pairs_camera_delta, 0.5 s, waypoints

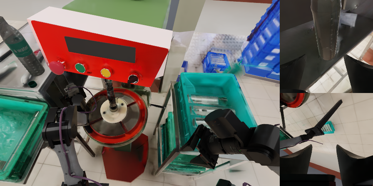R 176 223 506, -41 38 83, 69 73 1, 55. L -440 9 875, -70 -59 41, 71 -52 47, 86. Camera 805, 3 -64 -77

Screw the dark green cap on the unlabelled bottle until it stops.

R: position x=+0 y=+0 z=+0 rotation rx=+0.0 ry=+0.1 rz=+0.0 grip=+1 | L: position x=+5 y=+3 z=-1 rotation rx=-0.7 ry=+0.6 rz=+0.2 grip=+1
